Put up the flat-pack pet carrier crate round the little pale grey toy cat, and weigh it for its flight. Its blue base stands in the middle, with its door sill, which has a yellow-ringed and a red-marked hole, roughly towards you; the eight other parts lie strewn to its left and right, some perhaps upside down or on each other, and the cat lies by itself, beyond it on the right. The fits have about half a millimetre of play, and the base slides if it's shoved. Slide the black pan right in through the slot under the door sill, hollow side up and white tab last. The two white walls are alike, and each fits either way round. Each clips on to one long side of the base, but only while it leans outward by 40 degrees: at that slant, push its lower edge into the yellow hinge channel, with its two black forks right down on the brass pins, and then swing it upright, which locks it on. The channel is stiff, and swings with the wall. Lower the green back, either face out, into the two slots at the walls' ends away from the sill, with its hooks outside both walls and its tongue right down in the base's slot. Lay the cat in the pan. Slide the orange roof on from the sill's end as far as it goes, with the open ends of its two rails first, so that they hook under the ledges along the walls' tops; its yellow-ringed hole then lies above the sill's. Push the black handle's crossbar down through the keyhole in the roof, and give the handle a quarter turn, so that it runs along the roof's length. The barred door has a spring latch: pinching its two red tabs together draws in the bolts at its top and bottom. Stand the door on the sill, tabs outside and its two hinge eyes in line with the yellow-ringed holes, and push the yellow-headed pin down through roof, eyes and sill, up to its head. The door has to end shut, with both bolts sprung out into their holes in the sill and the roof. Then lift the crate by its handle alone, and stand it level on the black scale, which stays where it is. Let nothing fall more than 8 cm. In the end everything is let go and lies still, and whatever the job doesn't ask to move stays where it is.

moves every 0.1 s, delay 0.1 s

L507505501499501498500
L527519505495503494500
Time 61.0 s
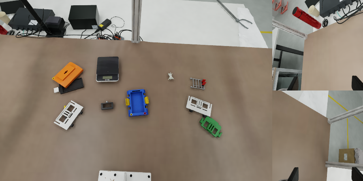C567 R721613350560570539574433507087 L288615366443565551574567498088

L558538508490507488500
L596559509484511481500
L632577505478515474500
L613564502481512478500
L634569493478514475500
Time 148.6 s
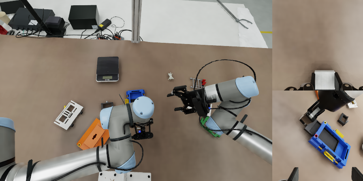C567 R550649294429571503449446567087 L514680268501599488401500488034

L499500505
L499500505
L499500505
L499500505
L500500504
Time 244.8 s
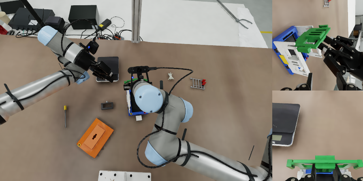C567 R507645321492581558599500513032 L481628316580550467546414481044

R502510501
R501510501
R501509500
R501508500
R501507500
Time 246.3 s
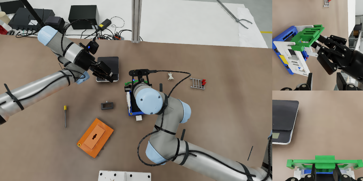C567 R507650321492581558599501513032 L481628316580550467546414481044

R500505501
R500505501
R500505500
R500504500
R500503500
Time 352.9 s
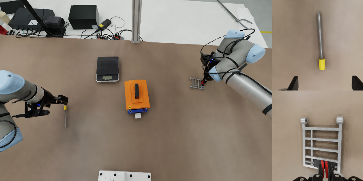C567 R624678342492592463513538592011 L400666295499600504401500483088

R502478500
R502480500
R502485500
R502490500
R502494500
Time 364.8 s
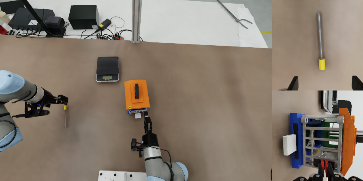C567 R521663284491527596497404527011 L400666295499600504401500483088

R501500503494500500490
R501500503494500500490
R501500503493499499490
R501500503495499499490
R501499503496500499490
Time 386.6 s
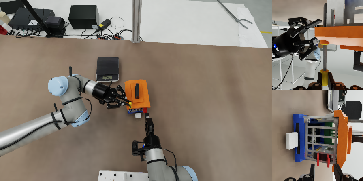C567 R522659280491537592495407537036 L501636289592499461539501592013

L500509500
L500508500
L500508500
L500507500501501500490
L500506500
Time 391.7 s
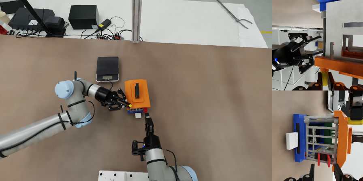C567 R522659280491537592495407537036 L501647289592499461539500592017

L492485504500500500508
L489481505
L488480506
L488479506
L491484505
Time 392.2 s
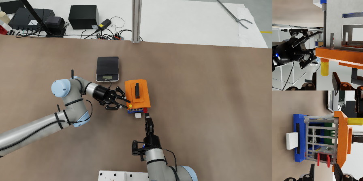C567 R522659280491537592495407537036 L499643290592499461539501592030

L493489504
L496493503
L497496502
L498497502
L499498501
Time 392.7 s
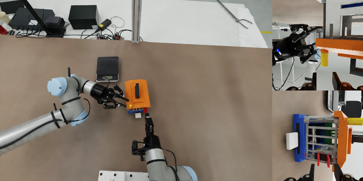C567 R522659280491537592495407537036 L497640290592499461539501592030

L499498501
L499499501
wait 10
L501498499501501500500
L504493496505505500500
L507486493510510500500
L511477489516517499500
L512470487523523499500
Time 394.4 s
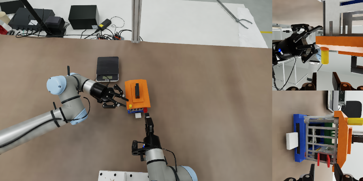C567 R522659280491537592495407537036 L497639290591501458542497590030

L511465488529529499500
L508464491535533499500
L504465498539535500500
L499467507543536500500
L495470517544535501500
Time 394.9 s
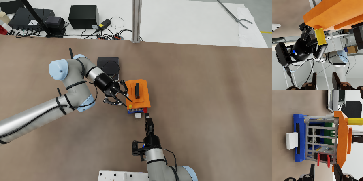C567 R522659280491537592495407537036 L500629287574517435567473569030

L492472527545533502500
L490475534543530503500
L490477538539526503500
L491480536533522503500
L494484530525516502500
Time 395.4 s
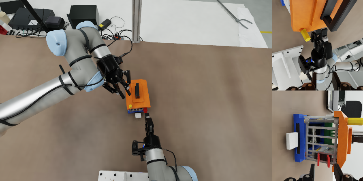C567 R522659280491537592495407537036 L497621294550550429584453526030

L497489521516510501500
L499493513509506501500
L500496507505503500500
L501497503
L501498502
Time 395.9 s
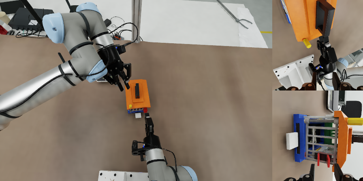C567 R522659280491537592495407537036 L495618300541562433587451509030

hold
hold
hold
hold
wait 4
L500502498500500501500
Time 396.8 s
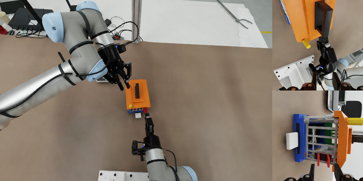C567 R522659280491537592495407537036 L496618300541563434587451508030

L499507496502501505500
L499514492504503510500
L499522488507504516500
L500528486511505521500
L501533488516504525500
L503535494521502527500
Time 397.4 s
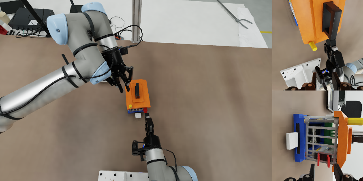C567 R522659280491537592495407537036 L495622298531571437592462503030

L507534501526500528500
L513531509531497526500
L519525516534494524500
L525518523536491520500
L529510527536488515500
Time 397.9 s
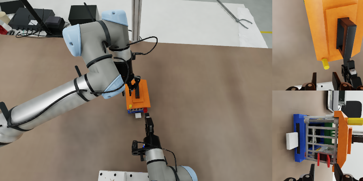C567 R522659280491537592495407537036 L497632299508591459599490497030

L532502528534487511500
L532497526531487506500
L529494522526489503500
L523494516519491501500
L515495510512494501500
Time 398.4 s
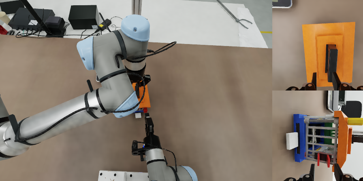C567 R522659280491537592495407537036 L506633308500600492600501507030

L509497505507497500500
L505499502503499500500
L503500500
L502501499
L501501498
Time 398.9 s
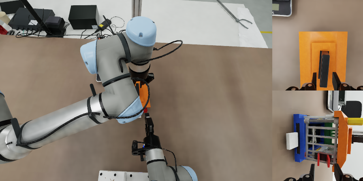C567 R522659280491537592495407537036 L509632310500600501599500511030

L501502498
L500502498
L500502498
L500502498
L500502498
L500501498
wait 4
L500507500500502500500
L500513500500504500500
L500518501500506499500
L500521501500506499500
L499522501500505499500
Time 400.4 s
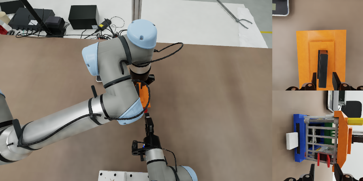C567 R522659280491537592495407537036 L510634309500600500600500508030

L499521500500503500500
L499521500
L499521500
L499516500500500500470
L498512501500500500470
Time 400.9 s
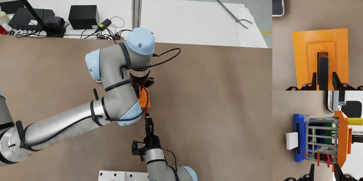C567 R522659280491537592495407537036 L510640309501600500600499505030

L498508501500500500470
L498505501
L498503500500500500484
L498503500500500500484
L498503500500500500484
L498503500
L498503500
L498503500
L498503500
L498501500
L498499500
L498497500
L498495500
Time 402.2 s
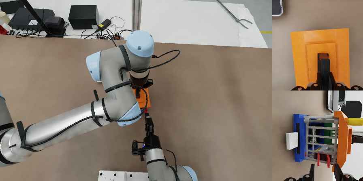C567 R522659280491537592495407537036 L510641309501600501600499505016

L498490500
L499484501
L499479502
L500481503
L501478503
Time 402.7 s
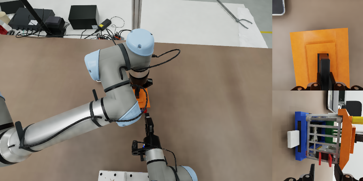C567 R522659280491537592495407537036 L509639309500600500600500505016

L502476503
L501474503
L501478503
L501477503
L501476502
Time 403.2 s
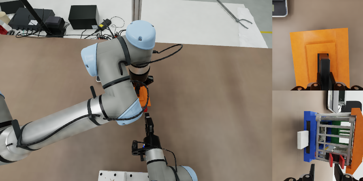C567 R522659280491537592495407537036 L509633309500600500600500505016

L501474502
L502478502
L502483502
L502489503
L501492503
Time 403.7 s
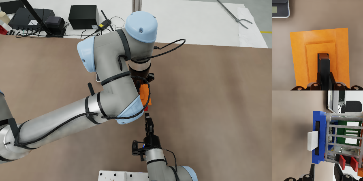C567 R522659280491537592495407537036 L509628309500600500600500505016

L501494503
L501495503
L501495502
L501496502
L501496502
L501497502
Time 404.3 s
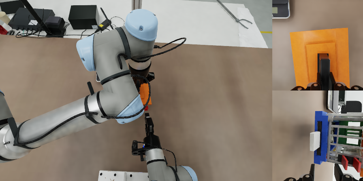C567 R522659280491537592495407537036 L509627309501600500600499505016

L501497502
L501497502
L501497502
L501498501
L501498501
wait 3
L489503519
L459509566500501501490
L414514623500502502490
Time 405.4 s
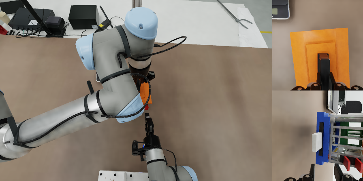C567 R522659280491537592495407537036 L509626311501600501600499505016

L417514614499502502490
L431511590
L403507609
L424504582
L394501604500501500490
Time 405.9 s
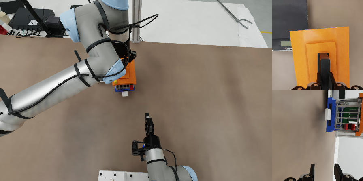C567 R522659280491537592495407537036 L488629341500600500600500503016

L414500580
L417498572
L440499549
L460500530
L476501517
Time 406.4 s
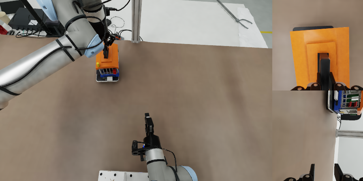C567 R522659280491537592495407537036 L464628365500600501600500502016

L486502508
L492502504
L494503502
L495503501
L496503500
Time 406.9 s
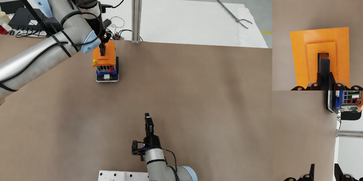C567 R522659280491537592495407537036 L460628368500600501600500501016

L496503500
L496503500
L496503500
L496503500
L496502500
L497502500
L498501500
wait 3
L500504500
L500509500
L500513500
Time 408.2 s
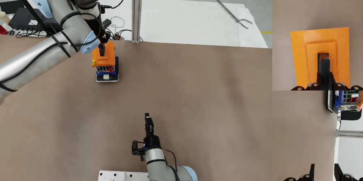C567 R522659280491537592495407537036 L459628368500600500600500502016

L501516500
L502515499
L502512499
L502510499
L502508499
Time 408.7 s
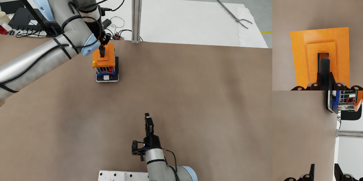C567 R522659280491537592495407537036 L458632368500600500600500502016

L502507499
L502507499
L503507499
L503508498
L502507498499500500524
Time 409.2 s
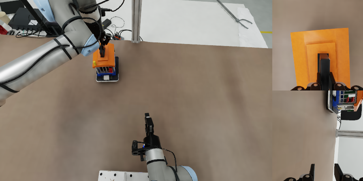C567 R522659280491537592495407537036 L458632369500600501600500502016

L501507497499500500524
L501507497499500500524
L501506497499500500524
L501500497499500500515
L502493497
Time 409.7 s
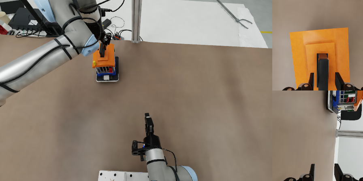C567 R522659280491537592495407537036 L458633369501600501600499502039

L502486497
L502481498
L502482499
L502481499
L502480499
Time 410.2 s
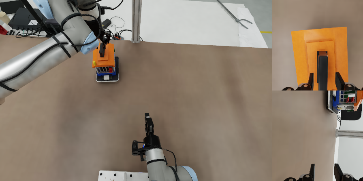C567 R522659280491537592495407537036 L458630369500600500600500502040

L502478499
L503476499
L503481499
L503486499
L502492499
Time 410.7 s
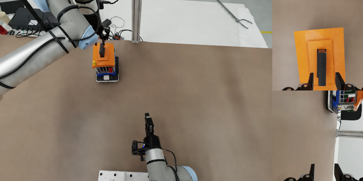C567 R522659280491537592495407537036 L458624369500600500600500502040

L502495499
L502497499
L502498499
L502499499
L503499499
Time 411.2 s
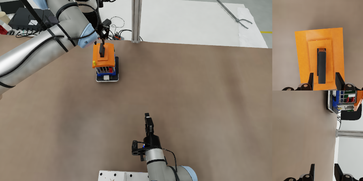C567 R522659280491537592495407537036 L458622369500600500600500502040

L502500499
L502500499
hold
hold
hold
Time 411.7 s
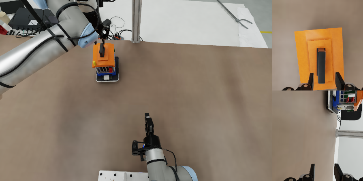C567 R522659280491537592495407537036 L458622369500600500600500502040

hold
hold
hold
hold
hold
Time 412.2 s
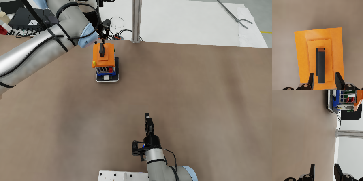C567 R522659280491537592495407537036 L458622369501600500600499502040

done
